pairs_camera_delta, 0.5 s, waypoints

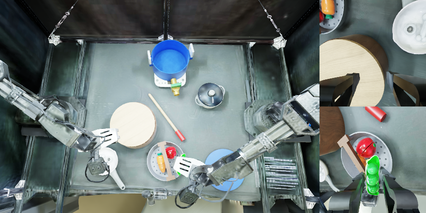R 86 219 785, -35 13 93, 88 40 27, 25. L -186 125 771, 27 21 94, -93 30 20, 38. Camera 924, 0 -29 -96

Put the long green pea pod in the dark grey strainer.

R: position x=-11 y=+9 z=+9 rotation rx=+0.0 ry=-1.0 rz=+0.2 grip=-25 | L: position x=+0 y=+0 z=+0 rotation rx=+0.0 ry=+0.0 rz=+0.1 grip=+1
